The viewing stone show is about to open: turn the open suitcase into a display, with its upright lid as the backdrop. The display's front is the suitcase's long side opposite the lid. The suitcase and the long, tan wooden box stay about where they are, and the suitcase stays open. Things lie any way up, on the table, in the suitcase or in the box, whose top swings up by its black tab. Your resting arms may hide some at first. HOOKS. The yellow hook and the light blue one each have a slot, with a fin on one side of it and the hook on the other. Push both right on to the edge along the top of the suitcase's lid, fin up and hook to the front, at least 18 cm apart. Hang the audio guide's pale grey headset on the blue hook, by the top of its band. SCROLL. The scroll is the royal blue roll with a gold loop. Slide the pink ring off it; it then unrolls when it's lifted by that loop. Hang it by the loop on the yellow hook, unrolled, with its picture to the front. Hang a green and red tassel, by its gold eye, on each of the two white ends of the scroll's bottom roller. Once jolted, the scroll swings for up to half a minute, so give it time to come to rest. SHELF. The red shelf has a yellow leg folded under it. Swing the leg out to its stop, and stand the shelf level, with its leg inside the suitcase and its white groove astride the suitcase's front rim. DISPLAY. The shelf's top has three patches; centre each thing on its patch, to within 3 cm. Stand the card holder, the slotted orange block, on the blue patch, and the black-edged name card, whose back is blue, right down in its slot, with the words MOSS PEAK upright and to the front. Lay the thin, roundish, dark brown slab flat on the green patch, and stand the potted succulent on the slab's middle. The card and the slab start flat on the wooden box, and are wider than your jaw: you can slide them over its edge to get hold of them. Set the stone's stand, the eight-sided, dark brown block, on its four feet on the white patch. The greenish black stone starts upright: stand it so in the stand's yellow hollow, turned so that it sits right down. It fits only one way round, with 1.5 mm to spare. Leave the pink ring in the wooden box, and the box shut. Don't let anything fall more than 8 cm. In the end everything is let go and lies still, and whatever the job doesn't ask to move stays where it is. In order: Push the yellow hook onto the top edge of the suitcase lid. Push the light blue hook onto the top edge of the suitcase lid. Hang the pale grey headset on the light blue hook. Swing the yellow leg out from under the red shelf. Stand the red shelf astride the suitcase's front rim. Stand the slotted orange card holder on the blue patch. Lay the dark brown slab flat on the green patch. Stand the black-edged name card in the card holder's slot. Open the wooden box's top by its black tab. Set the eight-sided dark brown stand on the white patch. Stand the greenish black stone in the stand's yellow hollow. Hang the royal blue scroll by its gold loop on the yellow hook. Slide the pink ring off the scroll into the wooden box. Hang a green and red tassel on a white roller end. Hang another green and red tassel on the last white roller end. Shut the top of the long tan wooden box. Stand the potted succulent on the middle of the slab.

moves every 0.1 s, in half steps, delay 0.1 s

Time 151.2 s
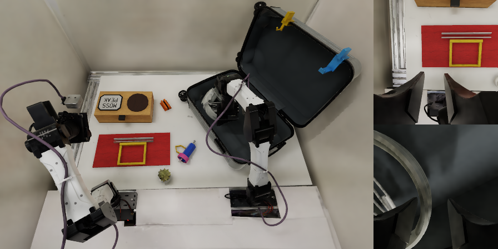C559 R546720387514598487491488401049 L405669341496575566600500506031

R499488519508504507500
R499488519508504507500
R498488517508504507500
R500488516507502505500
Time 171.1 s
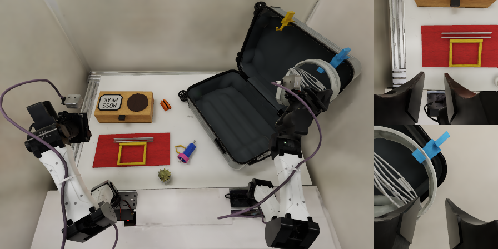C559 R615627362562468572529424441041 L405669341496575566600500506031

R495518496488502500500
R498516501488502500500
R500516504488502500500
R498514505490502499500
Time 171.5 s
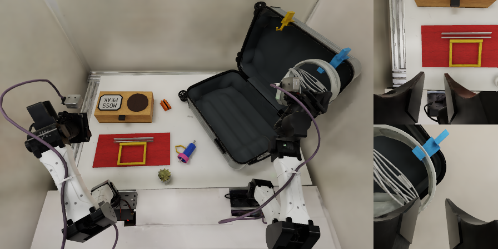C559 R615628361563469571528424442041 L405669341496575566600500506031

R498514505491502500500
R498512505491500500500
R500510504493500499500
R502506503
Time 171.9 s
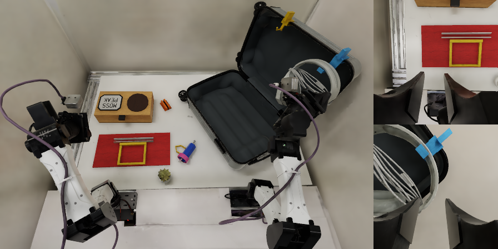C559 R615629361563471572528422445041 L405669341496575566600500506031

hold
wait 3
R488486507505492502500 L504514507494502497500
R474472515509482504500 L506528515486502492500
R451458528513468507500 L508550523473502485500
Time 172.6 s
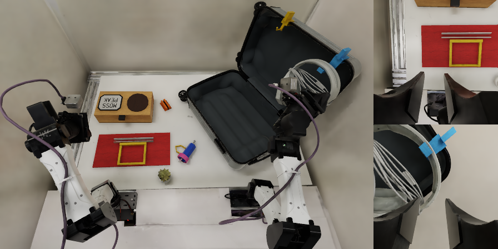C559 R614630362562472573528421446041 L406669341497575566600500505031

R432442538517456509500 L509568527462498482500
R418436546518448511500 L509582527454496480500
R413442549516444512500 L513586523452494484500
R409462554508444514500 L513586515452494488500
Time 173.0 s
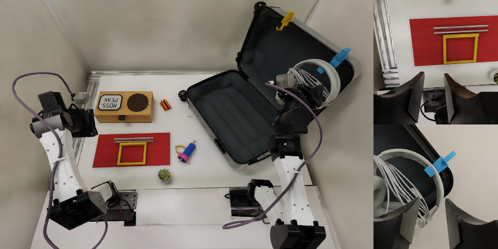C559 R605623367548469582541425448041 L408680348508587549599490502031

R405474556502442515500 L516584512453494490500
R427478541501456513500 L510562501465492495500
R427484537499458514500 L510564501464492497500
R422490537496458514500 L513566502462494501500
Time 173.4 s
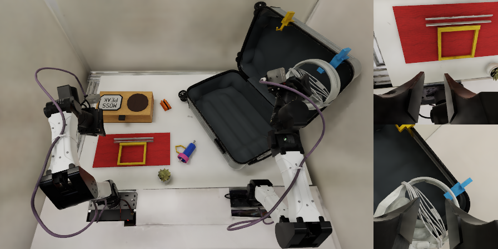C559 R594623376530474592555426461041 L411690351512594532599486504031

R431486528498464513500 L510556501466496501500
R426486528496462514500 L514568504463496503500
R423490530494460515500 L514568504464496505500
R431488525496464514500 L510558501469496506500
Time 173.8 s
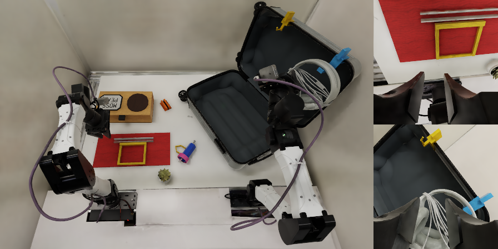C559 R584625381515481597564427475041 L414699353512598516599487505031

R423496527493462516500 L514568501465498508500
R418500526491460517500 L516572500463498512500
R426494519493466516500 L512562498467498512500
R423496518491466517500 L514570497465500515500
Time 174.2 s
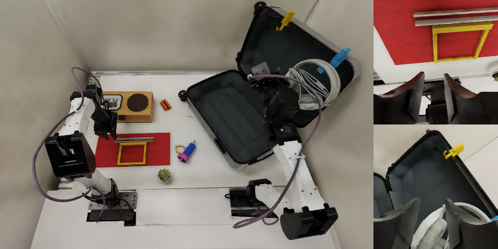C559 R574628387499488599570429492041 L418710355510599499599490505031

R419500516488464516500 L514572497467500519500
R426496515490468515500 L510562497471500518500
R420502513488466516500 L502542495478498515500
R415506512487464517500 L494514494490496510500
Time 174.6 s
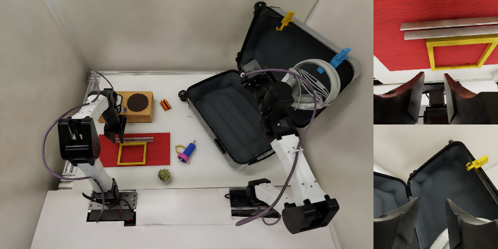C559 R564632390486497599573432508041 L422721356505599485600495502031

R424500508488468516500 L489496493495496507500
R419502507486468515500 L488494491497496506500
R416504506484468516500 L490492490494496506500
R423500502486470515500 L490492490494496506500
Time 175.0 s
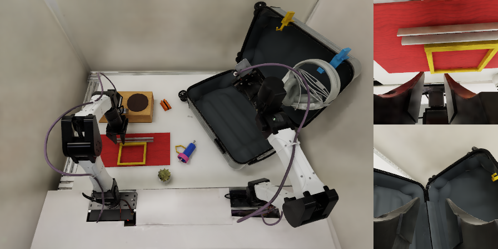C559 R553637392471505596573437525041 L422721357504599485600497503031

R420506501482470517500 L491492489496498505500
R417510499479468516500 L492494491
R423504498484472516500 L495494491
R417508496481470515500 L497494495
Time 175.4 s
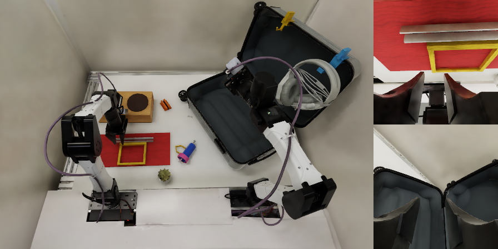C559 R542643394458515590571444542041 L421721356502599484600499503031

R415512493479470516500 L498496497
R423502493481474515500
R418506489479472516500
R417510487477472516500
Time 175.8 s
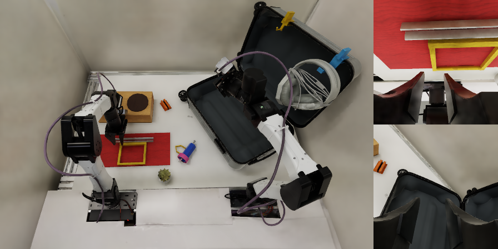C559 R532648394447523582567453557041 L420721355502598482600499504031

R423506486481474515500
R419512484478474515500
R416514481476472514500
R423506482478474515500
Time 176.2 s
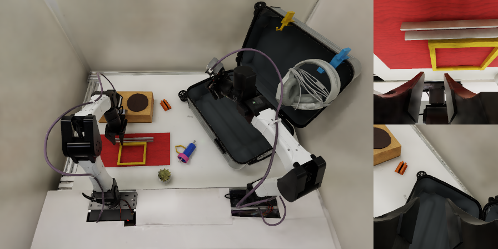C559 R521655393438531572562463570041 L420721355502598482600499504031

R417508480476474514500
R417514476473474513500
R422508475476476514500
R420514472475476512500
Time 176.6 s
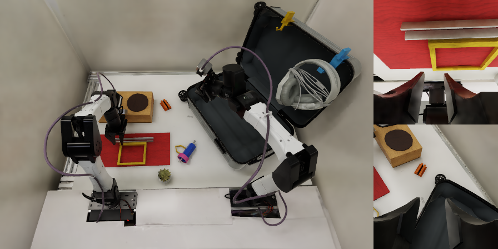C559 R510661391429538559554475581041 L420721355502598483600499504031

R420516469472474511500
R424510472475476512500
R420512467473476513500
R419518463472476511500
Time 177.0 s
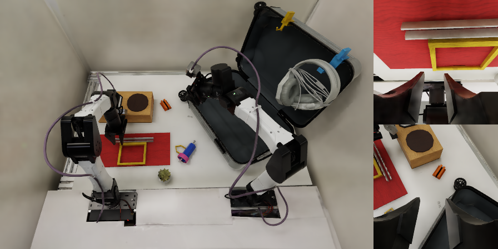C559 R501667388423544546546488588041 L420721355502599483600499504031

R422512464474478510500
R419514463471476510500
R420518460469476511500
R425514462471478510500
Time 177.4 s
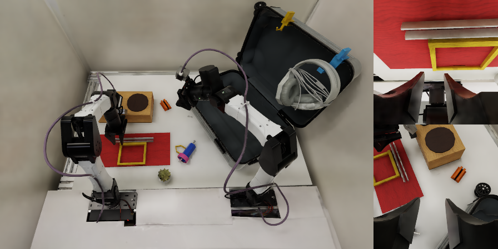C559 R490674384418548531537502593041 L420721355502599483600499504031

R424520456470476508500
R422520452470476508500
R425516453470478508500
R423520449469478506500
